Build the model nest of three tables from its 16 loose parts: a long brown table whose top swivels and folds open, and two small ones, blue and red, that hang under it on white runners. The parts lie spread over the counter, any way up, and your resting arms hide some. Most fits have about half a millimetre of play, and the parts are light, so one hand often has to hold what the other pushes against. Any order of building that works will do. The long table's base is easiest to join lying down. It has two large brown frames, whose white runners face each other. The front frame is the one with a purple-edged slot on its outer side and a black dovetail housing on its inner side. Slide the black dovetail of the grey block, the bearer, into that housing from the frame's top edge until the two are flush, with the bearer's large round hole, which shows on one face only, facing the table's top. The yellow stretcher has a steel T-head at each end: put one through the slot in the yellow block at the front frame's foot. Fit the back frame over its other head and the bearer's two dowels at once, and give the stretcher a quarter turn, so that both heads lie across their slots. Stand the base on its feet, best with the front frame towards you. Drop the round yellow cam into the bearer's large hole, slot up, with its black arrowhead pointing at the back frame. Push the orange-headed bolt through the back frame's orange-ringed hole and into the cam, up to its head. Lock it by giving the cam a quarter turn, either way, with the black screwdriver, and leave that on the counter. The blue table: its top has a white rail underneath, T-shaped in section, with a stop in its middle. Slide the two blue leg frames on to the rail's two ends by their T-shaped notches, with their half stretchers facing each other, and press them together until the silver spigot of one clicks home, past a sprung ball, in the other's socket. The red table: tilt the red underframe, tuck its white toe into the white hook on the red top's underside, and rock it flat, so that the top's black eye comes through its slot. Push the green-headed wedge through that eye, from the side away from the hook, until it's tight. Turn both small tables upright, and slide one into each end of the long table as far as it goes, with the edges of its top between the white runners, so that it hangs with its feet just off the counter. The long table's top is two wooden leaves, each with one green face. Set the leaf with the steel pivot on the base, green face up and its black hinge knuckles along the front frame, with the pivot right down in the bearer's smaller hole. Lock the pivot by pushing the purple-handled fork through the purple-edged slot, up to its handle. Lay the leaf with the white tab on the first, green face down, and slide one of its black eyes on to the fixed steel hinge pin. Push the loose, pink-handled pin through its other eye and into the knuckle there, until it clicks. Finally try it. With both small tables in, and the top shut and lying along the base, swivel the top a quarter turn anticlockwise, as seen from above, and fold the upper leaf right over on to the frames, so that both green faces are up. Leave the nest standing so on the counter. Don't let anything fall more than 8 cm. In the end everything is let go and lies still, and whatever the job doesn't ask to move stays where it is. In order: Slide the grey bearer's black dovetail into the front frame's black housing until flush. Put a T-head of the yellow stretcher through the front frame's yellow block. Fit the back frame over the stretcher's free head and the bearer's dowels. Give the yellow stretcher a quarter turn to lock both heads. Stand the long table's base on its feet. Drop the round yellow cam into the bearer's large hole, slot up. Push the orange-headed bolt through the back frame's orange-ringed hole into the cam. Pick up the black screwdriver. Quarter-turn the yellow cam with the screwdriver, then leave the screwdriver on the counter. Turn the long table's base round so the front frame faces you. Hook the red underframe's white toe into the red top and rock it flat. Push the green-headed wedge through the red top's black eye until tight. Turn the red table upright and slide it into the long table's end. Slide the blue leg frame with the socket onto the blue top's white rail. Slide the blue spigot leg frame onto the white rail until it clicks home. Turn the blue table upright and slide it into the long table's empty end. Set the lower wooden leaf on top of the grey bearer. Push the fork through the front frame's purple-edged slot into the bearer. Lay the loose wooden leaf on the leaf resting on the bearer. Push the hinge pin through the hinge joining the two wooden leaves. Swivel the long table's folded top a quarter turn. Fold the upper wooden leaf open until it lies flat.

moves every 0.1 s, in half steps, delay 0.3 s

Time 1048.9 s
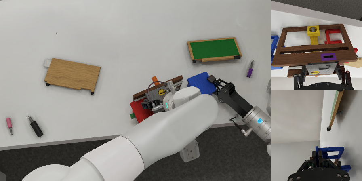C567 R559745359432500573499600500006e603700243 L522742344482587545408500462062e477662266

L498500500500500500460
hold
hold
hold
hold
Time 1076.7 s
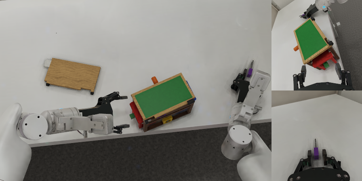C567 R594760370533530589594500466025e591702242 L500739334582550530506543410068e435675244

R500498502500498498492
R502500500500500500492
R500500500500500500492
hold
hold
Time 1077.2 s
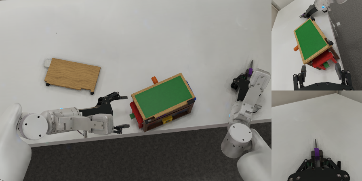C567 R594760370533531589594500466009e592702243 L500739334582550530506543410068e435675244

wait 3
R486476473503498506492 L512464501492496503460
R472452446505494514492 L526428504483490507460
R465468431508490523492 L529426508481488509460
R465488433510490527492 L528454506479486508469
R474500452505494518492 L520476504486490505481
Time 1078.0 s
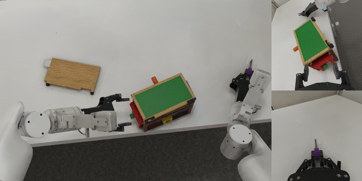C567 R591756368530531590594504467009e594703239 L501736333580553529508538408047e433674244

R474496456504492520492 L522484506483490507493
R464488453510488531492 L528490506475484510500
R460490445509488533492 L540490505473482510500
R460494445507488533492 L536498505473482512500
R460492449505488533492 L538516507475482512500
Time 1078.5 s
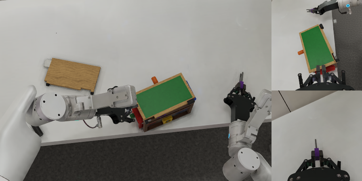C567 R582751355515529594593527476009e601709222 L507728335572564528519521404004e432669246

R462492451505488533492 L541530509477482510500
R460490453505486533492 L526524504485490507500
R462492453503486532492 L510504503
R462492455501488534492 L498498504
R461492457501488534492
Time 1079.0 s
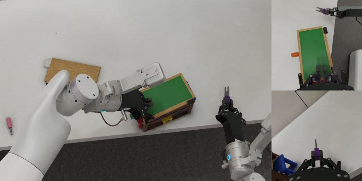C567 R570749342495524597582556490009e605710208 L516731336561576522533501406004e440668253

R459492459499486532492
R459494459499484532492
R459492461499484532492
R459494461497484532492
R457490464495484532492
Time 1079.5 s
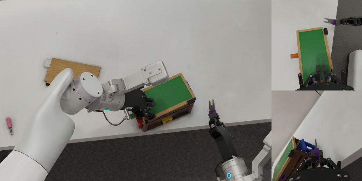C567 R559746331476518595561579500009e606709199 L517732337560577522534500406004e441667254

R457490466495484532492e490498479
R456490468495484532492e489500483
R454492468493484534492
R454494472494482530492
R458494478494484526492
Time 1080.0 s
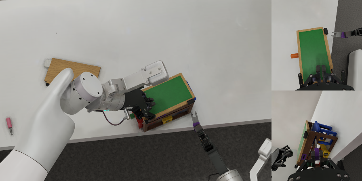C567 R547744322458511590535594505009e606708193 L517732337560577522534500406004e441667254

R469496487495490518492
R472496498497492514492
R472496502497492512492
R476494504497494508492
R480494504499496508492
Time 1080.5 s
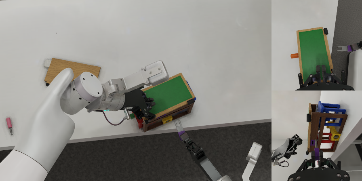C567 R537743317445505583512599502009e605709193 L517732337560577522534500406004e441667254

R482496503500496506492
R484496503498496506492
R484496503498496506492
R484498503498496506492
R488498503
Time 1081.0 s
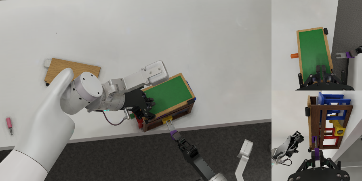C567 R532742317441502581505600501009e603710195 L517732337560577522534500406004e441667254

R494496502
R496498500
hold
hold
hold
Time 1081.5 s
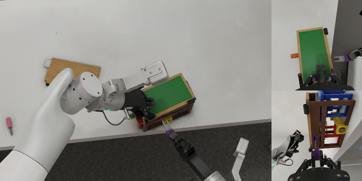C567 R529742318440502580502600500009e602710197 L517732337560577522534500406004e441667254

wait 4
L500510500
L500520500500498498500
L500518498
L498516498
L500514500500498500500
L500516500
L500514500
L500512500
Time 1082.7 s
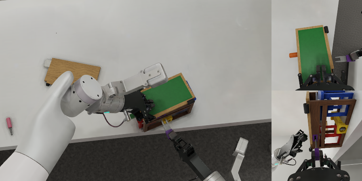C567 R529742318440501580502600500009e602710197 L517735337560576522535500406004e442669253

L500514500
L500514500
L498510498
L498510496
L498510498
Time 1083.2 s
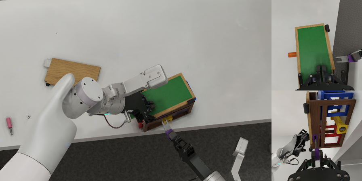C567 R529742318440501580502600500009e602710197 L517737337561576523535500406004e443670253

L496510498
L496510496
L498510496
L496510496
L496510496
L496512496
L496514496
L496514496
L496512496
L496512496
L496512496
L496512496
L496514496
L496514496
L496512496
R500498504500498502492 L496512496
R497498510 L496512496
R499498514500498502492 L496514496
R499498512500496502492 L496514496
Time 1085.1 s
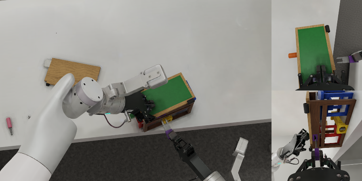C567 R529742318439501579502600500009e602710197 L517737337561576523535500406003e443670253

R499498510 L497512494
R503500508 L497512494
R502500504 L497514494
R502500504 L496514496
L496512496
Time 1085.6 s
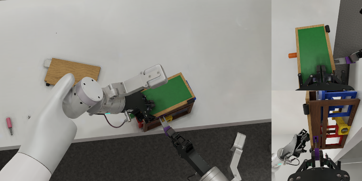C567 R528741320437501578500600500009e601710200 L517737337561576523535500406003e443670253

R500500504 L496512496
L496512496
R500498502 L496512496
R502500502 L496512496
R502500504 L496512496
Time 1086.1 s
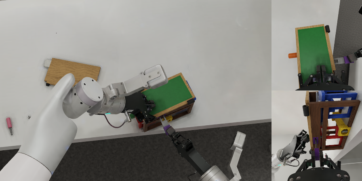C567 R528741320437501578500600500009e601711201 L517737337561576523535500406003e443670253

R500500504 L496512496
L496512496
R497502508 L496512496
R495502512 L496512496
R495500514 L496512496
R495500514 L496512496
R493500513 L496512496
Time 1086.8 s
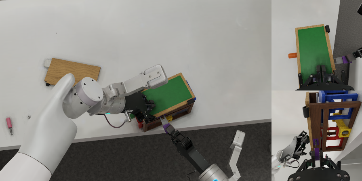C567 R528741322437500578500600500009e601711202 L517737337561576523535500406003e443670253

R493500513e505500516 L496512496
R495500514e507500517 L496512496
R495500514 L496512496
R495500514 L496512496
R495500514 L496512496
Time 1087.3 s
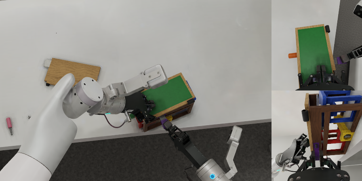C567 R526741325437500578500600499009e600711205 L517737337561576523535500406003e443670253

R493500513 L496514496
R493500513 L496512496
R495500508 L497512494
R500500500 L497514492
R500500500 L497514492
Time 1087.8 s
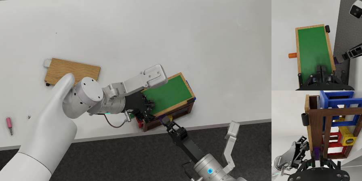C567 R525741328437500578500600500009e599711208 L517737338561576523535500406003e443670253

L497514492
L497514492
L498506496
L500500500500500500500
R500500500500500500514
R500500500500500500511
R500500500500500500508
hold
